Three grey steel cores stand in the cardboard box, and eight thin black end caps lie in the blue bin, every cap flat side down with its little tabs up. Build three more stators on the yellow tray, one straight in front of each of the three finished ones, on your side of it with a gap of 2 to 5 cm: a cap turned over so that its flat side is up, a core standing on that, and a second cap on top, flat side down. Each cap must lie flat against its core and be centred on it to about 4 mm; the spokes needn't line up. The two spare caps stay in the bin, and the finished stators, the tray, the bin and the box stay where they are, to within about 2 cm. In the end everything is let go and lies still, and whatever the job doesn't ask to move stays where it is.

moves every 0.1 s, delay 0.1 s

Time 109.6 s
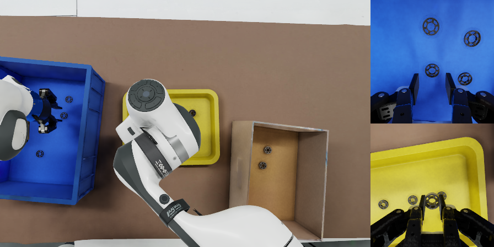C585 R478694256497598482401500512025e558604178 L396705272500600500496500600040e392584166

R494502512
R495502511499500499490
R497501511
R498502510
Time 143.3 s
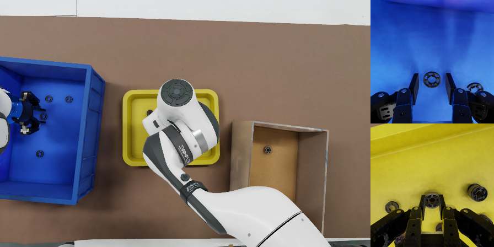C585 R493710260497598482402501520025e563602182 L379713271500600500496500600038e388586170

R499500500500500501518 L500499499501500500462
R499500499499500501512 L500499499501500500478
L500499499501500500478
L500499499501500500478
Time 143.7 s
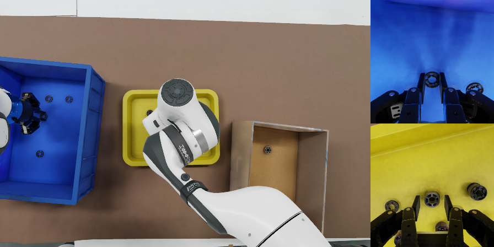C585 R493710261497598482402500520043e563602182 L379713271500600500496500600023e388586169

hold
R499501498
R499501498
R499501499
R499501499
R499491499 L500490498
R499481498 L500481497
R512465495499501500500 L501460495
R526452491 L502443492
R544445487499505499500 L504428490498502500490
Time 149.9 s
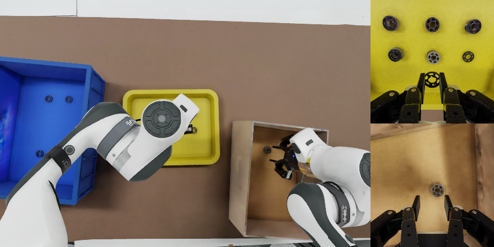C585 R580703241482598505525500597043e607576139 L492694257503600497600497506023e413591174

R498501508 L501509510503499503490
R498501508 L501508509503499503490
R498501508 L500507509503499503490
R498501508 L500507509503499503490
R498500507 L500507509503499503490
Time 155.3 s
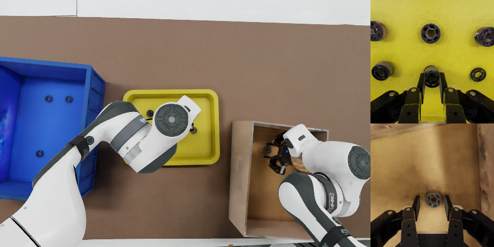C585 R578710244481598504525501597043e604576147 L493708260499600500600501507023e416596180

L499501499
hold
R501501498
R500501498
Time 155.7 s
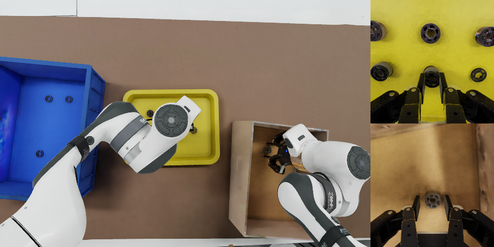C585 R578710244481598504526501597043e604576147 L493708260499600500600501507023e416596180

R500500498
L499501499
L498500499
L498500499
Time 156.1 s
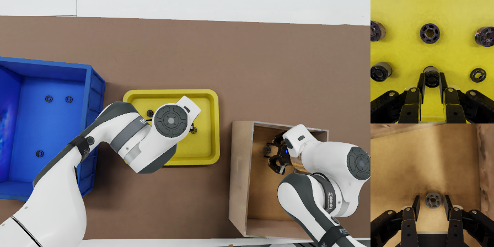C585 R578711244481598504526501597043e604576147 L493708260500600500600500507023e416596180

L498499499
L498499499
L498498499
R500499499500500500460 L498498499500500500518
R500499499500500500460 L498498499500500500518
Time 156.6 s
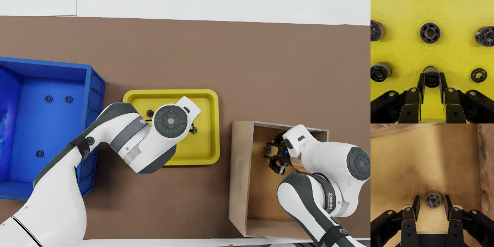C585 R578711244481598504526501597043e604576147 L493708260500600500600500507023e416596180

R500499499500500500460 L498498499500500500518
R500499499500500500473 L498498499500500500509
R500499499500500500476 L498498499
R500499499500500500476 L498498499
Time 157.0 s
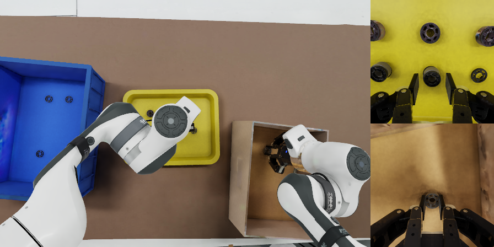C585 R578711244481598504526501597025e604576147 L493708260500600500600500507040e416596180

R500499499500500500476 L498498499
L498498499
L499498499
L499498500
L499498500
R500489498 L498490499
R500480497 L496481499
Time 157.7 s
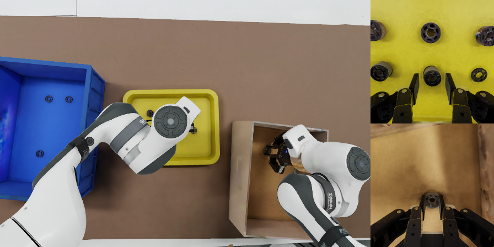C585 R578711244481598504526501597025e605576146 L493708260500600500600500507040e416595179

R499459495 L482466496
R499440492500499499490 L467455493499499500500
R500424492500497498490 L451447487498497500500
R502414492500496498490 L442444482497496499500
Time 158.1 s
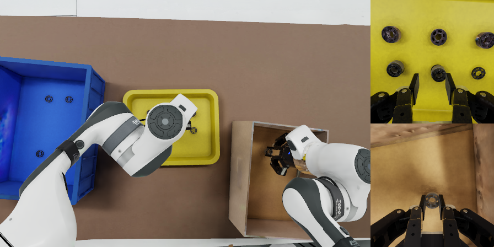C585 R576702242480598504523501597025e607576140 L488700261499600503600501509040e413592175

R504412493500494498490 L438444479497494499500
R505413494500492497490 L438446477497492499500
R499422498500489496490 L440448477497489498500
R492431503500486495490 L441450477497487498500
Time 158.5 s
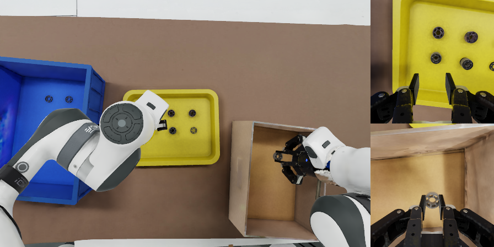C585 R574674239476597503514500599025e613577125 L467682258498600503598502519040e405583160

R485452509499483494490 L449456479497487497500
R479470514499481494490 L457461481497487497500
R481485516498483494490 L469470483497488497500
R476496521498481494490 L472475484497486497500
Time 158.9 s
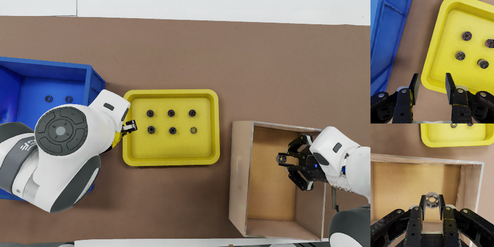C585 R568661239476597502499498600025e614578123 L453670255498600503595501532040e401579148

R472501525498478494490 L472478485497484497500
R466503528498476495490 L468481485497481497500
R462502529498475495490 L464482485497480496500
R459505529497475496490 L461486484497480496500
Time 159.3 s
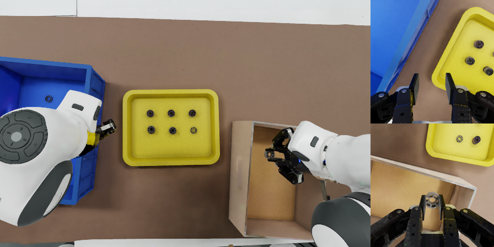C585 R557661244479598498474497596025e610576133 L440663252497600503587501550040e398578140

R457506529497474497490 L460490484497480496500
R457512527497474497490 L461494483497480496500
R458517526497474497490 L462496483498480496500
R461524524497475498490 L462497483498480496500
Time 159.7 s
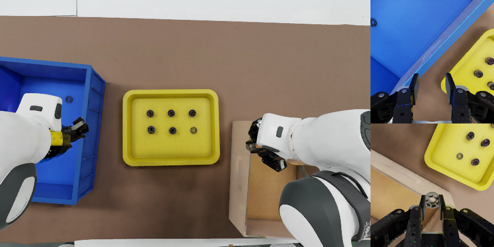C585 R544663249482598493449497586025e603576144 L425662250497600502575501567040e396578134

R463528522497475498490 L462497484498480496500
R465532520497475498490 L462497484498479496500
R466534520497475498490 L463496485499479496500
R465535519498475498490 L463496485499479496500
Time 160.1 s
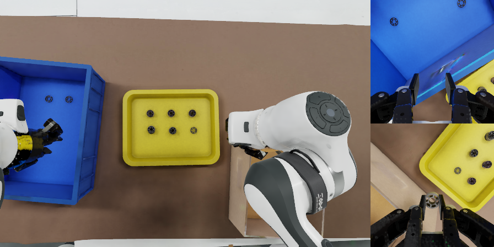C585 R535670252485598489431498572025e596578153 L413662247497600501561501579040e396578129

R465536520498475498490 L463496485499480496500
R464537520498476499490 L463496486499480496500
R464538521499478499490 L462496487499480497500
R465538521499481499490 L462496487499480497500
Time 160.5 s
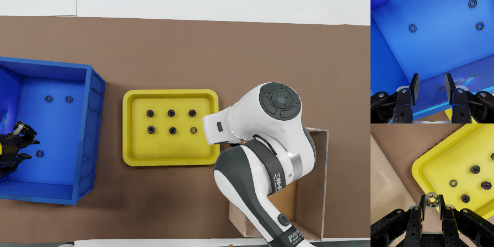C585 R525681254490598484413499549025e587582163 L397662243498600501540500592040e395578124

R467539521499483499490 L462497488499480497500
R471535519499486499490 L463504488499480497500
R475531518500489499490 L464511489499480498500
R481526517500492499490 L472522491499482498500
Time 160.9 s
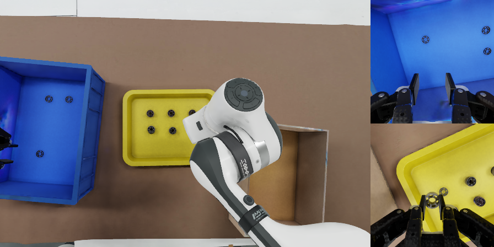C585 R516690256493598482406500535025e581586170 L384664240499600500519500598040e396578122

R485521515500495499490 L479531495500483498500
R489517513500497499490 L488539498501486499500
R491515512 L494543500501488499500
R493515511 L498546502500491499500
